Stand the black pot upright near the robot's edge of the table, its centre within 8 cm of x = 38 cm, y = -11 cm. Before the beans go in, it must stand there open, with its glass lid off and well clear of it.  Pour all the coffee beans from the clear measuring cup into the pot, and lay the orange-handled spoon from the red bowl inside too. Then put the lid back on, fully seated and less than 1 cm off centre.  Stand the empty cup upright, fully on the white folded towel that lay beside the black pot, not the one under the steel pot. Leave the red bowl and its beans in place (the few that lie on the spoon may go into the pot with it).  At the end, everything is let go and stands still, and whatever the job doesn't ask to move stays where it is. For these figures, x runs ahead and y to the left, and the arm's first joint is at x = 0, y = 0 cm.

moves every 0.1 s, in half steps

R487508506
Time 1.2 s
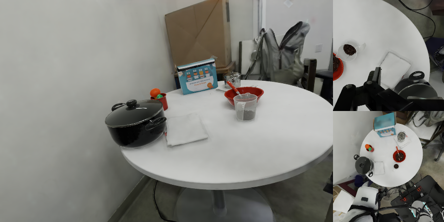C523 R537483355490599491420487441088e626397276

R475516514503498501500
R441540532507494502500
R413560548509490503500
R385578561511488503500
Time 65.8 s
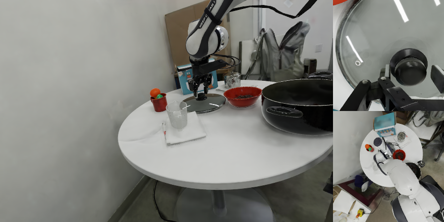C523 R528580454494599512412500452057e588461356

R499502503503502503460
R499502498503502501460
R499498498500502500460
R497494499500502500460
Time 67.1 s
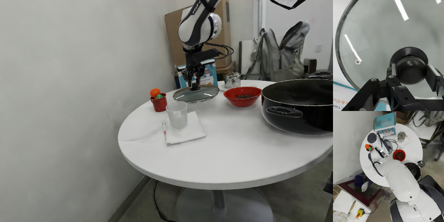C523 R521565458492599515412500452045e586457355

R500444494495502497490
R501462491
R501470491
R501470491
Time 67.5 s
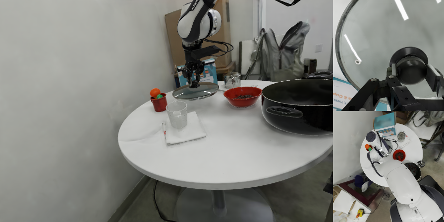C523 R522562459492599515412500452045e586456354

R499470492
R498470492
R497474497
R497484499
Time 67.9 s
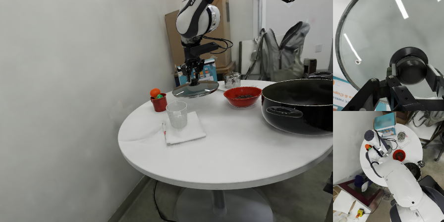C523 R521559458493599513412500452045e586454354

R500494500
R503504501
R503508501
R503508501
R501508502
R501508502
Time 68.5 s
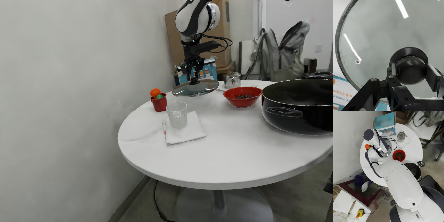C523 R522558457493599513412500453045e586454354

R501506502
R499506503
R499502503
hold
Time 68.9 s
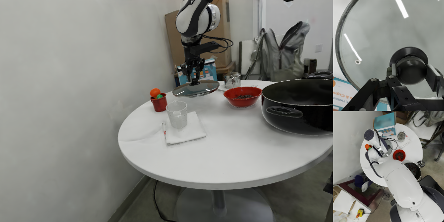C523 R522559457493599512412500453045e586453354

R497498503
R497498503
R511480488503512501490
R525464475502524499490
R555440444502544499490
R583418414501560497490
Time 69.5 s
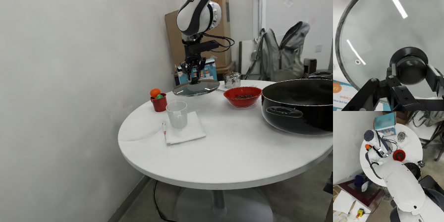C523 R523556455494599513406499466045e587448352

R612422385501570497490
R632434364501576496490
R644456348501580496490
R649472337499582496490
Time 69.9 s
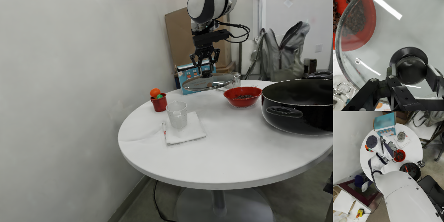C523 R538549441500599514400500503045e591429342

R646482336499582498490
R642482337502582499490
R637480341503580501490
R634478344504580501490
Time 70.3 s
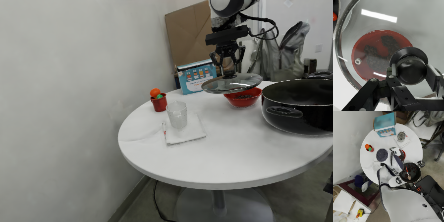C523 R558550421508599511410502544045e595415329

R630476346504580501490
R630474350504580501490
R626474353506578500490
R625474356507578502490
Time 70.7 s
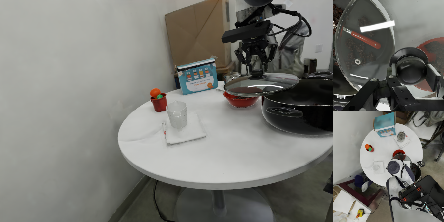C523 R577550401513599507436504577045e602406318

R621474357507578502490
R617476356508578504490
R595474378508564504490
R573476400506550504490
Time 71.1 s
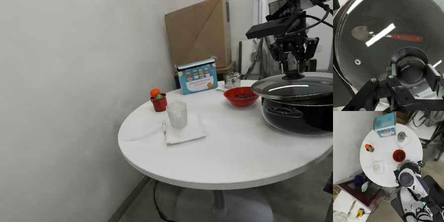C523 R595550382517599502470504595045e611400308

R541476438506530506490
R520476470506516504490
R510478491508508504490
R506482500507502502490
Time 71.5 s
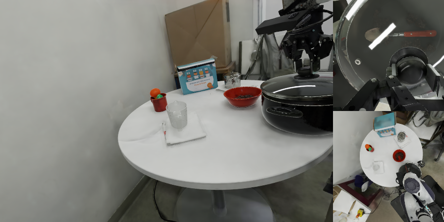C523 R598549376515599501479503598045e616399303

R507484502
R507486502
R505486503
R503490501
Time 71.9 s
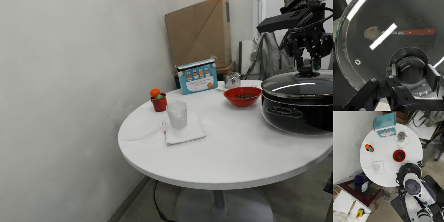C523 R598548376515599502479501598045e617398301

R500494500
hold
hold
hold
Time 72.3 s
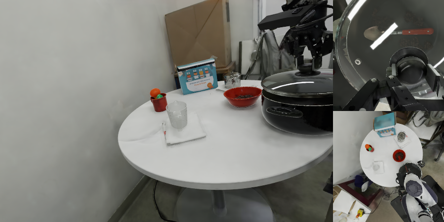C523 R598547376515599503479500598045e618398300

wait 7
R501504504
R501506504
R502510508
R503514509
R505516509
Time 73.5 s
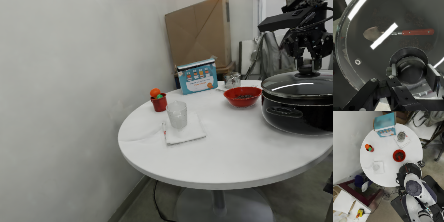C523 R598548376514599503479500598045e617398301

R506518511
R504518511
R503518509
R503518509
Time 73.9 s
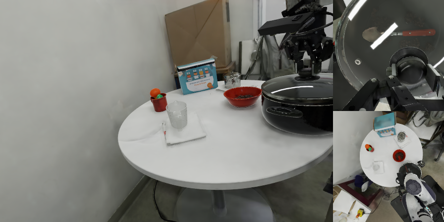C523 R599551376515599503479500598045e616399304

R502518508
R502518508
R501518508
R501516510
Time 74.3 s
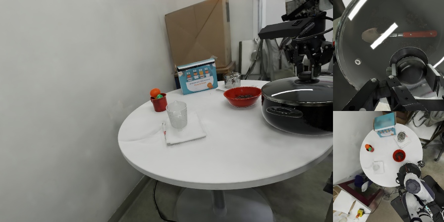C523 R599554376515599503478500598045e614400306

R501514510
R502508508
R502504508
R502502506
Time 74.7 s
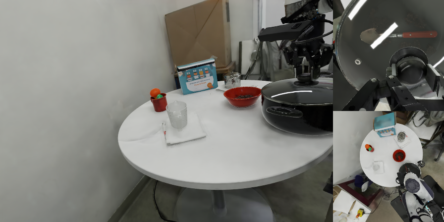C523 R599555377515599504478500598045e613400307

R502502506
R502502506
R501502504
hold
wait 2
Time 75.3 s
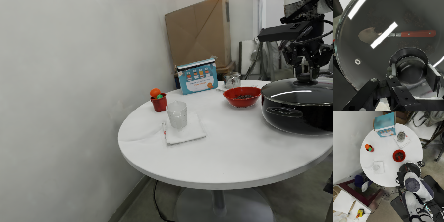C523 R599555377515599504479500598045e613400308

hold
hold
hold
R499502498498500501526
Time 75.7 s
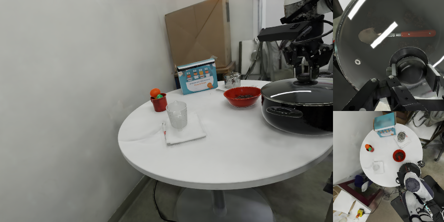C523 R599555377515599503480500598045e613400308

R499502498498500501526
R499500498498500501526
R501500497497498499517
R500490494497496499508
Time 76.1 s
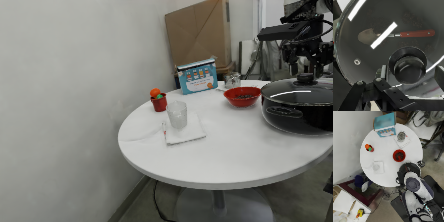C523 R599555378514599503481499598071e613400308

R498480494
R493454498
R490430501
R483416525498498501507
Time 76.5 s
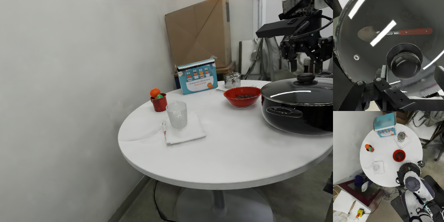C523 R599550379515599503480500598072e614400306

R481412544498498501507
R480418568498498501512
R482428580498498501507
R483446571497498499508
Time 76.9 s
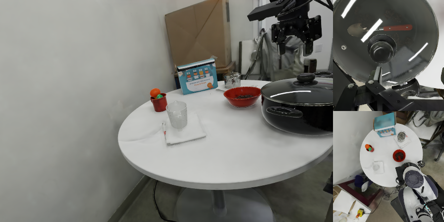C523 R596538390514599504480499598085e617398302

R487462557
R492484532
R494498513
R496504501
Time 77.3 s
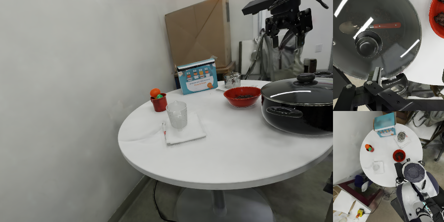C523 R595534396514599504480498598088e616399303

R497506497
R497502497
R497502497
R495500497
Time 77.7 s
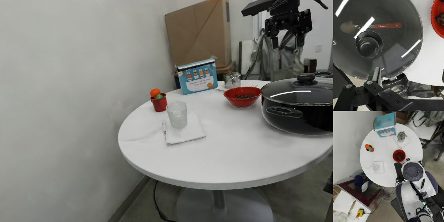C523 R595535396515599503480500598088e615399304

hold
hold
hold
hold
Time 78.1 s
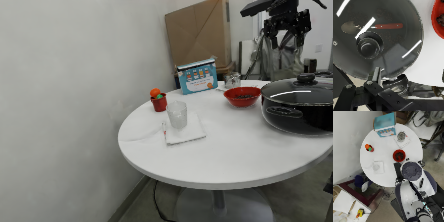C523 R595535395515599503479501598088e615399304

hold
hold
hold
hold
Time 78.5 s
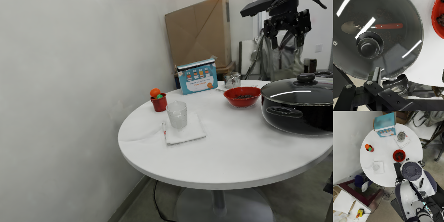C523 R595535395515599503479501598088e615399304

hold
hold
hold
hold
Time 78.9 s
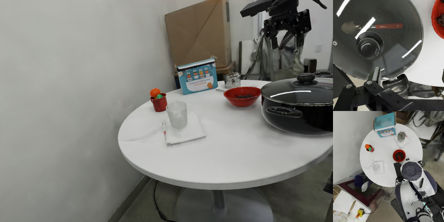C523 R595535395515599502479501598088e615399304

hold
hold
hold
hold
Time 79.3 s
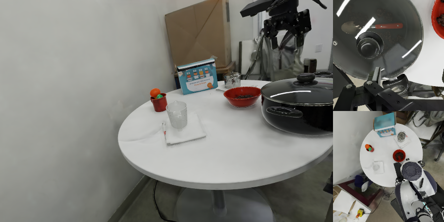C523 R595535395515599502479501598088e615399304

done
